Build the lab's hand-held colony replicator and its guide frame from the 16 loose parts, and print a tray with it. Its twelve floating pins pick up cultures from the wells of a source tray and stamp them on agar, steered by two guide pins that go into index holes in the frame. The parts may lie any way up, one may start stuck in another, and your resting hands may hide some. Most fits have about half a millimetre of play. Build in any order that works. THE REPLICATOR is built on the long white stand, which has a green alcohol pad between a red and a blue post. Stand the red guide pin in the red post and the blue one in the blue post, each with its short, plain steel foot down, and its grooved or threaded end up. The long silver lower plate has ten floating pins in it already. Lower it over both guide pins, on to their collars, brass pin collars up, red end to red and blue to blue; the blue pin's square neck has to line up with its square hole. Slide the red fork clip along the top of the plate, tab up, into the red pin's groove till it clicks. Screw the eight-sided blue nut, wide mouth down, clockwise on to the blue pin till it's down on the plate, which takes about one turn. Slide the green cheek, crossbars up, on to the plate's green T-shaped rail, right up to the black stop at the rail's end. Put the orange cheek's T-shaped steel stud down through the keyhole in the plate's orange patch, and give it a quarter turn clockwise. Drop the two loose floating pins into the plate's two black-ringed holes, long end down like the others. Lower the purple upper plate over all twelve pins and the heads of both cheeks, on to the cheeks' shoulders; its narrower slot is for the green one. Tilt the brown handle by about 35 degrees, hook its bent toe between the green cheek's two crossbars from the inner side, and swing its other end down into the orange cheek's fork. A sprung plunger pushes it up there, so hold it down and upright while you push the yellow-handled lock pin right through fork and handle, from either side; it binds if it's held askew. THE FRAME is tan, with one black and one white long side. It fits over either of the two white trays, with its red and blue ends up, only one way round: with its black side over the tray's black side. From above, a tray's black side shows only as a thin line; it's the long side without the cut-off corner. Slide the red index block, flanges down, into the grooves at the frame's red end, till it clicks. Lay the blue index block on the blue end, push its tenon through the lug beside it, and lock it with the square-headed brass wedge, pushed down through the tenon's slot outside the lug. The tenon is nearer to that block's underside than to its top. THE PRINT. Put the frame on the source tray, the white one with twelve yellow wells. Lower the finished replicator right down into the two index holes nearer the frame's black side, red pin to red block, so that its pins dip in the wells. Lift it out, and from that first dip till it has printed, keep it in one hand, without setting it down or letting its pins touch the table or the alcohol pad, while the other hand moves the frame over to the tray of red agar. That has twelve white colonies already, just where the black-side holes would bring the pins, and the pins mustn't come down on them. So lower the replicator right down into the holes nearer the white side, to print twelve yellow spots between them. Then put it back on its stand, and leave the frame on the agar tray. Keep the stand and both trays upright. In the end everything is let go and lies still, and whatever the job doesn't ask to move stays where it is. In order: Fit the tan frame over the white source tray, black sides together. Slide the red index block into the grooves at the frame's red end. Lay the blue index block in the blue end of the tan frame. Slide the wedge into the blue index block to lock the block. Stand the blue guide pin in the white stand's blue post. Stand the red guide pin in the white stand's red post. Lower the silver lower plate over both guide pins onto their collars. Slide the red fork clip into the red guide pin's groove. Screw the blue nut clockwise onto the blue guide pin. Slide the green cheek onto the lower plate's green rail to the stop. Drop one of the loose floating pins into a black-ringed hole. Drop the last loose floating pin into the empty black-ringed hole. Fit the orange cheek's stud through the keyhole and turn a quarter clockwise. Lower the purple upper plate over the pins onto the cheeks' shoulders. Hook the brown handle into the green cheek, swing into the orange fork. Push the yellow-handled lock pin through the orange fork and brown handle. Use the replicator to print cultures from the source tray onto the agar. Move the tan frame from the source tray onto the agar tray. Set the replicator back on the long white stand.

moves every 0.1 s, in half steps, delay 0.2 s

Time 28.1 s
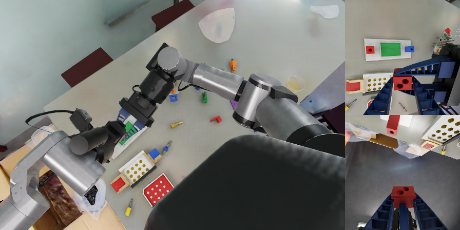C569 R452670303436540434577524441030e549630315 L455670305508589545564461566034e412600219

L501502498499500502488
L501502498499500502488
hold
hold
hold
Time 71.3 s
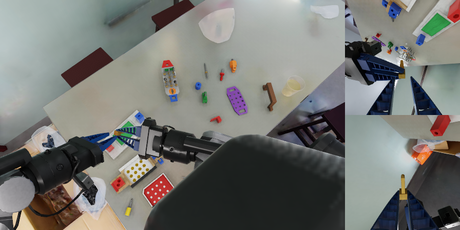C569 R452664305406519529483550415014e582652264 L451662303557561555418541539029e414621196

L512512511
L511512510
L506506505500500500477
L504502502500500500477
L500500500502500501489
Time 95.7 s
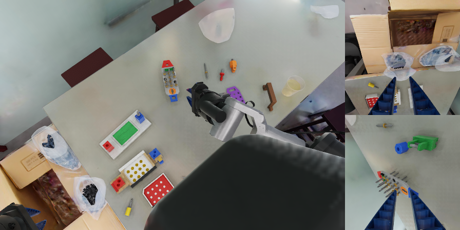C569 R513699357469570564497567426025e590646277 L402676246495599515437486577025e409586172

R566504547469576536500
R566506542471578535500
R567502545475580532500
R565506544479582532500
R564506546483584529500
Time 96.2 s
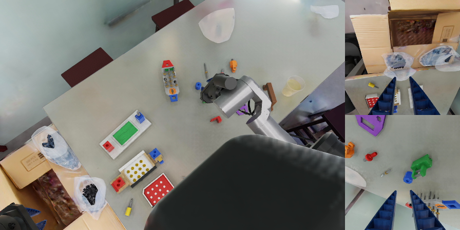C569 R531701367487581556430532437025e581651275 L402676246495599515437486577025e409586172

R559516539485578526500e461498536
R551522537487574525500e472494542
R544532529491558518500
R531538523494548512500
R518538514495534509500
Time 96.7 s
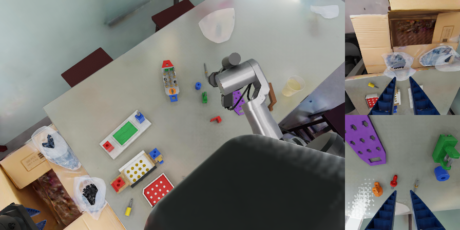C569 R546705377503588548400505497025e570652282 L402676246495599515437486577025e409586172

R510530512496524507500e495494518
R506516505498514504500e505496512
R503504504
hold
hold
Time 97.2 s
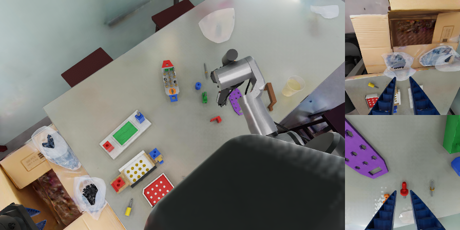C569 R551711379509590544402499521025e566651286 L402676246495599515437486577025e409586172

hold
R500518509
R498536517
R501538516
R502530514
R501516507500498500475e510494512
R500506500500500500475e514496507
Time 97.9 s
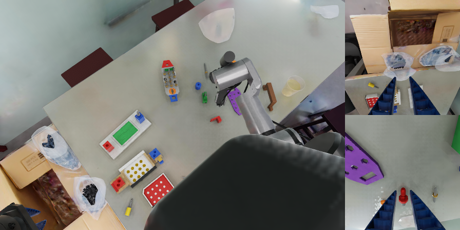C569 R551717382509589544402499521025e565650288 L402676246495599515437486577025e409586172

R503488499501500498487
R503476499500500500491
R500472500500500500491
R503474499500500500491
R503486499
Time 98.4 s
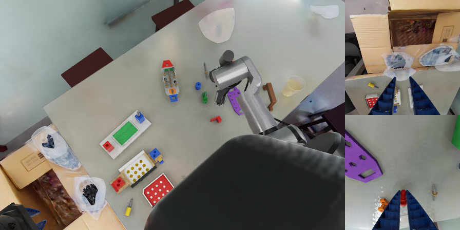C569 R551715383509589544402500520010e567650289 L402676246495599515437486577025e409586172

R502496501
R503502499
hold
R494476495499492497491
R488452489499484497491
R477422488503474495491
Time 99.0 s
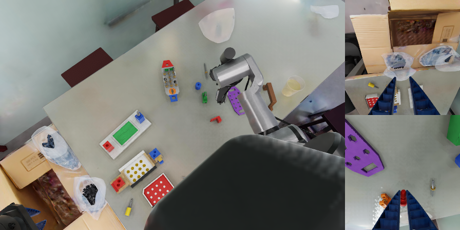C569 R551712383509589544402500519010e568649289 L402676246495599515437486577025e409586172

R473406482504466493491
R448406469508444488491
R430416456511428483491
R420450441511420479491
R416472440514416478491
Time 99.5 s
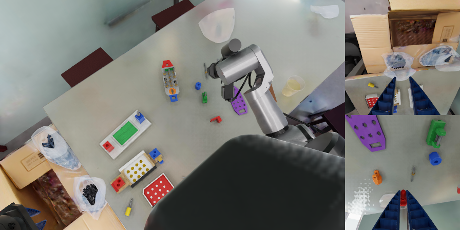C569 R539690376497587549403509477010e576648288 L402676246495599515437486577025e409586172

R414490436518416478491
R414494439521418477491
R414500436524420474491
R411496437529420474491
R412498435531422473491
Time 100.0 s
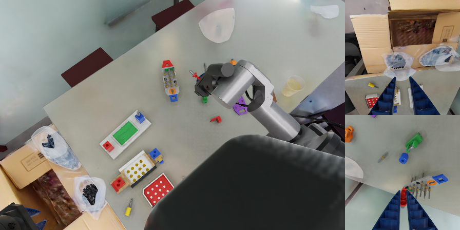C569 R519686363478582554442533426010e585646287 L402676246495599515437486577025e409586172

R413496438536424473491
R410498434540426473491
R407496435542428474491
R406498434545430473491
R406498437548430473491
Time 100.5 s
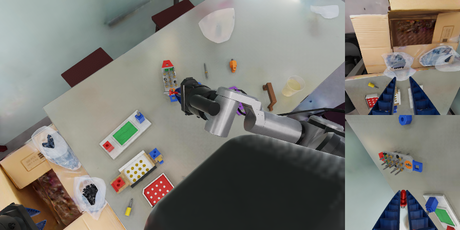C569 R497685348459571557510566425010e588642290 L402676246495599515437486577025e409586172

R407504435550432472491
R407504440552436473491
R406506437556438473491
R406504437560440474491
R407506435560444474491
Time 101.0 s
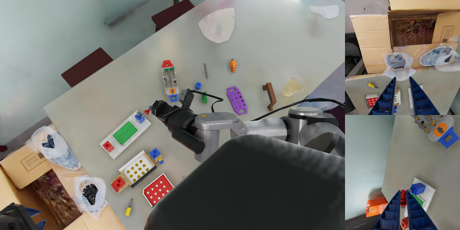C569 R471685331439556557562578491010e579642297 L402676246495599515437486577025e409586172

R406504437563448473491
R405502436566450475491e427516494
R407504435568452476491e426516487
R420512441562460480491
R425514449558466482491
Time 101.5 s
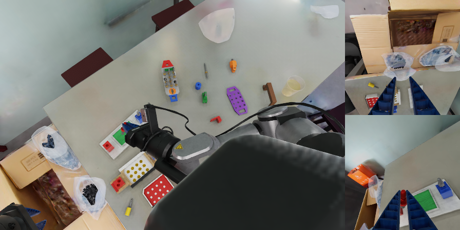C569 R451686318426541554567549555010e565645299 L402676246495599515437486577025e409586172

R439520460550474485491
R450524466542478488491
R467524477531484491491
R474520480525488495491
R486510488513494497491
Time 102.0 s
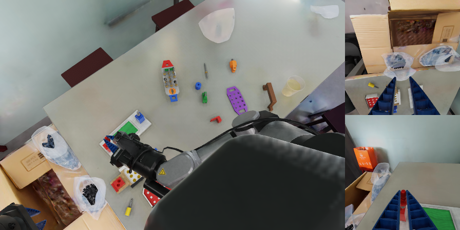C569 R435691307417527549552505585010e550646295 L402676246495599515437486577025e409586172

R495502493
R496498498
hold
hold
hold
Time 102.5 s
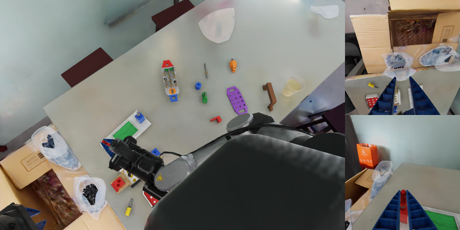C569 R434693306416526549550500587010e548647294 L402676246495599515437486577025e409586172

R498502499
R498506499
R498508499
R498506499
R499506497
R499506497
R499506497
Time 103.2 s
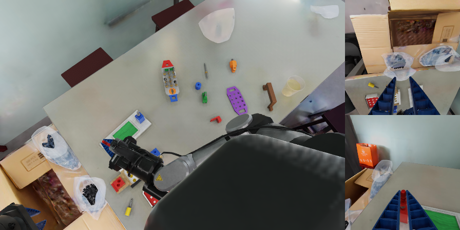C569 R433694306416526549550500586010e547647293 L402676246495599515437486577025e409586172

R499508497
R501510498
R503512499
R501514498
R501516498
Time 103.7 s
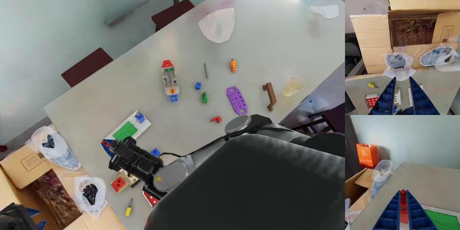C569 R433695306416525549550500586010e546647292 L402676246495599515437486577025e409586172

R502512496
R502512496
R501514498
R501512498
R501506498
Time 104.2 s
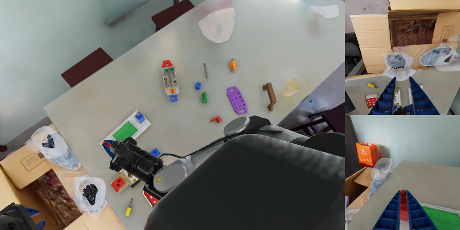C569 R433698306416525549550500587010e546648292 L402676246495599515437486577025e409586172

hold
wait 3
R503502499501500498514
R503500499501500498512
R506500496500500500510
R510496494
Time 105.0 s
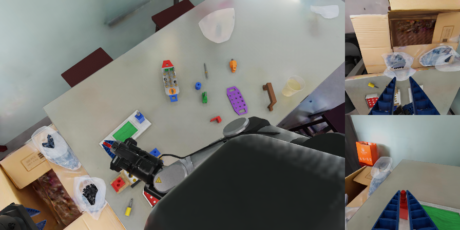C569 R433699306416526548550499587016e546648291 L402676246495599515437486577025e409586172

R523492489
R533486483
R532486485
R525484486
R514490494
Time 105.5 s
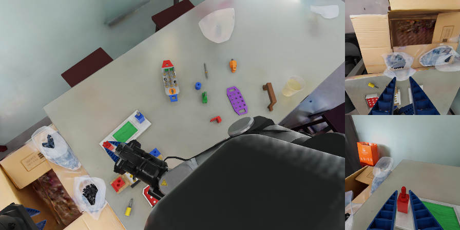C569 R438696303416525548550499587021e550648292 L402676246495599515437486577025e409586172

R505498498
hold
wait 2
R512484515477510506500
R520468526454518511500
R531462545436528517500
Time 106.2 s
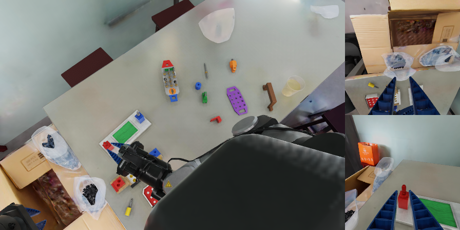C569 R440695302417528549552505585021e554648293 L402676246495599515437486577025e409586172

R537470555425534520500
R543480562424540522510
R544484563426542523510
R546488564427546521534
R545488566429550520529
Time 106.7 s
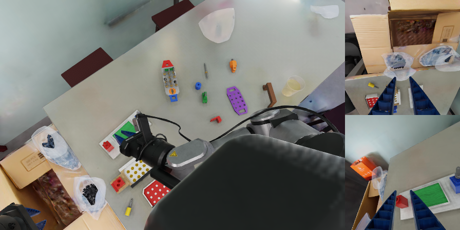C569 R449689313425545549566556550028e563646297 L402676246495599515437486577025e409586172

R544488565431556521531e523502489
R545490566434558520517e516506486
R546492564436562519509
R545492566439564518500
R543494562444566519500
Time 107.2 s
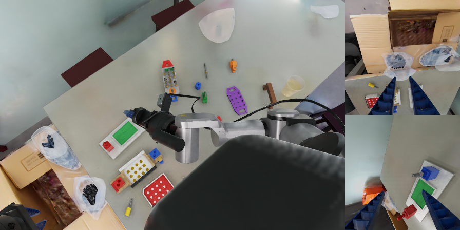C569 R460688329439564546559576472073e569645297 L402676246495599515437486577025e409586172

R544496565444570517500
R545502561446572518500
R544498565449572517500
R543502562453574514500
R541500565457578514500
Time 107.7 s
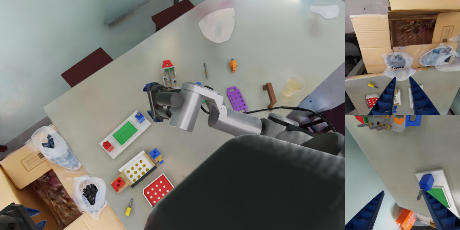C569 R472688344456579542510551415074e564647294 L402676246495599515437486577025e409586172

R540500563460580513500
R542500564463582511500
R540502563469584509500
R539506560471584508500e453470535
R536516554474580507500e462468539
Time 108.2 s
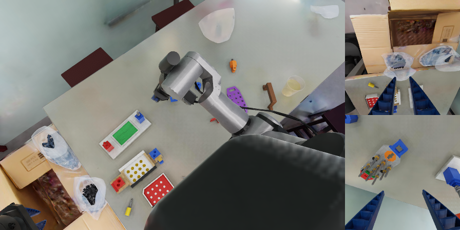C569 R485690360475590535442516420074e551646296 L402676246495599515437486577025e409586172

R536522554478576504500
R527534540486560502500
R515542528490544502500
R508540515493532501500
R507530513496524500500e494484517
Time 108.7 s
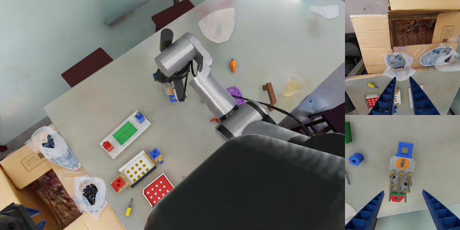C569 R494697372492596528404501471074e542640302 L402676246495599515437486577025e409586172

R499512506497510501500e500488513
R504502506
R498496504
hold
R498498504
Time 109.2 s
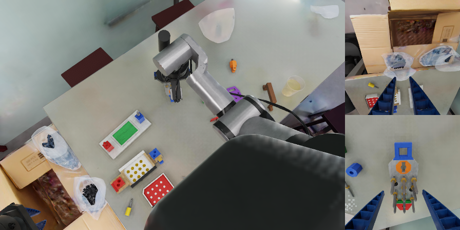C569 R495702373496597526401500484074e540638304 L402676246495599515437486577025e409586172

R498498504
R498498504
R498496504
R499498502
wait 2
R499516506
R499532511
R499538511
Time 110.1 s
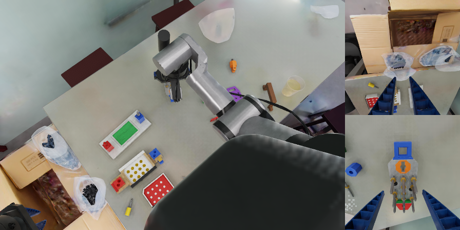C569 R494702374496596526401500484074e539637304 L402676246495599515437486577025e409586172

R497532510
R498524508
R499522506
R498512504500502500472
R499502502500502500472
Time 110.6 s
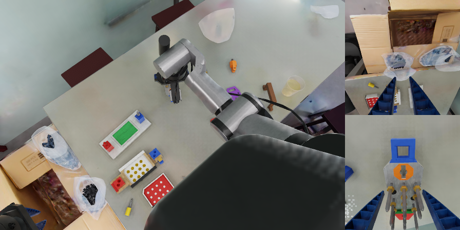C569 R494710376495597526401500484074e538636305 L402676246495599515437486577025e409586172

R499498502500500500483e506498505
R499498502500500500488
R499498502502500501488
R499498502502500501488
R499486502
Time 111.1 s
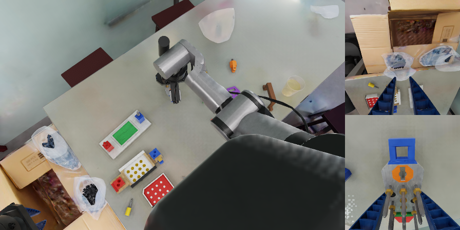C569 R494712376496597526401499485058e538635306 L402676246495599515437486577025e409586172

R499472502
R498468504
R498472504
R498484504
R498492504
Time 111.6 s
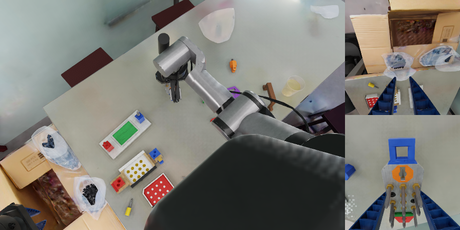C569 R494707376496597526401500484058e539635306 L402676246495599515437486577025e409586172

R501496503
R498496504
R498496504
R498496504
R498494504
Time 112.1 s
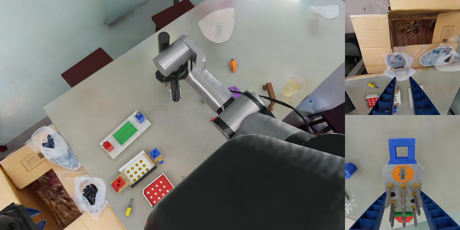C569 R494706376496597526401500484058e539635307 L402676246495599515437486577025e409586172

R498494504
R496472500500494500490
R495450497499486497490
R489420499499478497490
R487404495497474496490
R468396493499464497490
R456400485497454496490
R439422478496446496490
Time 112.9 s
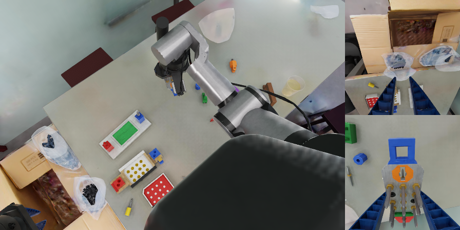C569 R492689373495598520407503464058e539631310 L402676246495599515437486577025e409586172

R429440476497444496490
R422462467496444496490
R418474467495442497490e458446517
R417484460496442500490e461450511
R430486462498444499490
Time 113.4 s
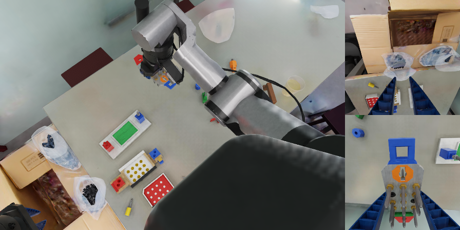C569 R475678364490599510437502422058e531622314 L402676246495599515437486577025e409586172

R438490450497442501490
R437492439496442503490
R448496431496442503490
R453498425496442503490
R461502418497442505490
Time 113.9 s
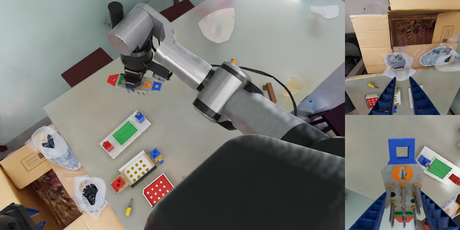C569 R461677352487599502480499402058e524616314 L402676246495599515437486577025e409586172

R466502411498442508490
R473514412498442508490e511518496
R474520415498442508490e509510500
R480532438501444507490
R480542447500448509490
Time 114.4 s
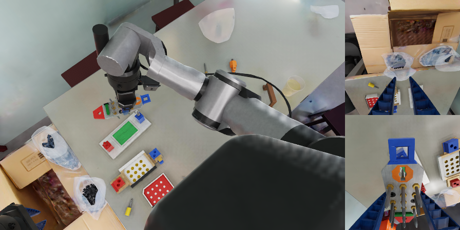C569 R452678331483598491533497406058e523619311 L402676246495599515437486577025e409586172

R485548463499460506490
R489550477497470505490
R492540489498478504490
R492528489498484504490e496494500
R490510493500492504490e500492504
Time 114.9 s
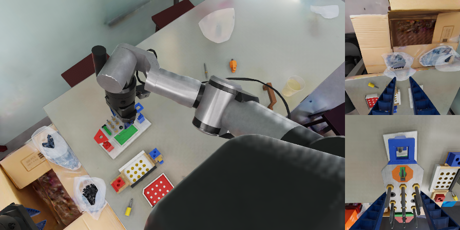C569 R449689321482597484566500425058e522621308 L402676246495599515437486577025e409586172

hold
R498496504
R496496498
R498496499
hold
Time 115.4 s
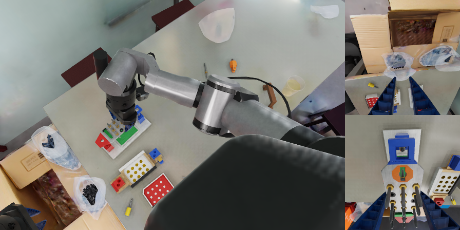C569 R448692320481597483570501428058e521621309 L402676246495599515437486577025e409586172

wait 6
R498502499
R498504499
R498508499
R497510496
R499512497
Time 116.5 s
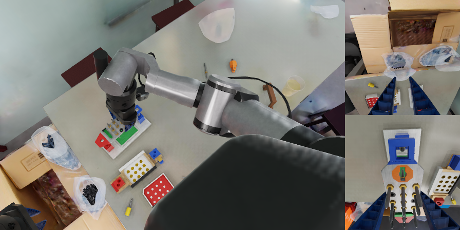C569 R448692320481597483570501428058e522621309 L402676246495599515437486577025e409586172

R499514497
R500514500
R500514500
R500514500
R500514500
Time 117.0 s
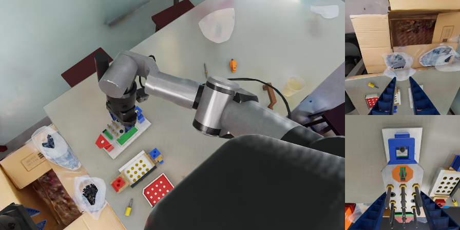C569 R448695320480596482570501428058e521621308 L402676246495599515437486577025e409586172

R500514500
R500516500e500496504
R499516497e500496504
R502512505
R502514505
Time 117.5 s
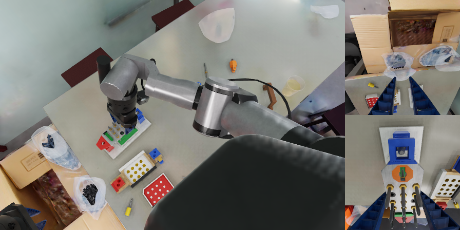C569 R448698319480596482570501428058e521621308 L402676246495599515437486577025e409586172

R503516504
R500500500
hold
hold
hold
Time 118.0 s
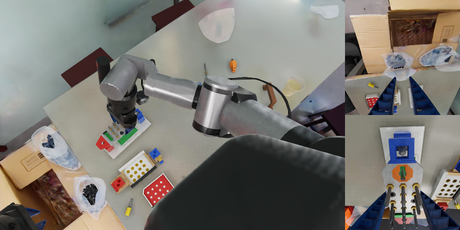C569 R447698319480596482570501428058e520621308 L402676246495599515437486577025e409586172

hold
R504500502
R505496503503498499490
R504494504504500497490
R503494504504500497490
R501494503
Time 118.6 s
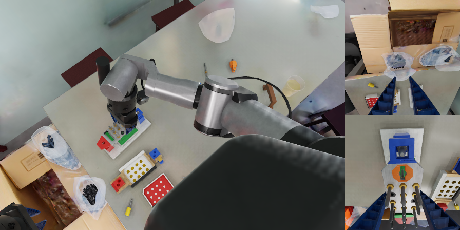C569 R448698320481597483570501429058e521621308 L402676246495599515437486577025e409586172

R497494501
R497496501
R497496501
hold
hold
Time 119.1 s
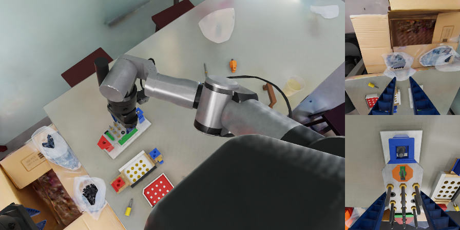C569 R448697320482597484570501429058e521621308 L402676246495599515437486577025e409586172

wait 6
R497498501502502501490
R497502501
R501508498
R504510497
R504506497
R504504497
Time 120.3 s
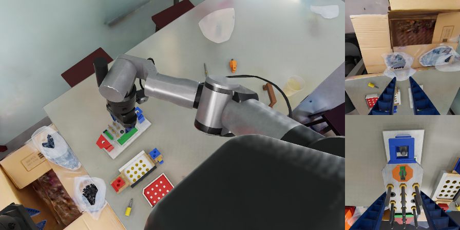C569 R448697320481597486570503428058e521621308 L402676246495599515437486577025e409586172

R503504499
R502506501
R502506501
R498502499
R496502498
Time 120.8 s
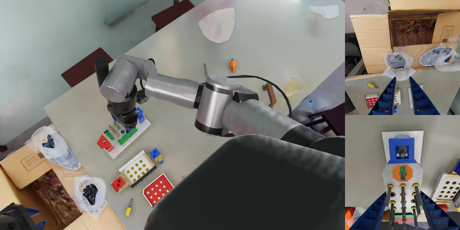C569 R448698320482597486569502428058e522621308 L402676246495599515437486577025e409586172

R497502496
R497502496e499492506
R498502495e503492508
R504502502
R502506501
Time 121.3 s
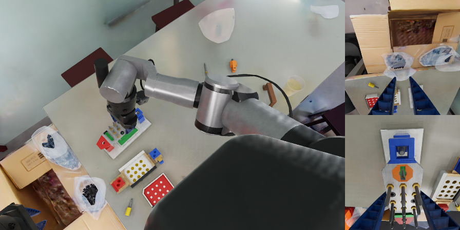C569 R448698320482597485569502428058e521620309 L402676246495599515437486577025e409586172

R499512497
R502516496
R501516498
R500518500
R500516500
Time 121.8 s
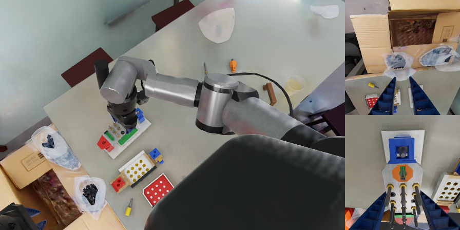C569 R448699320482597486570503428058e521620309 L402676246495599515437486577025e409586172

R500514500
R500514500
R500516500
R500518500
R500514500
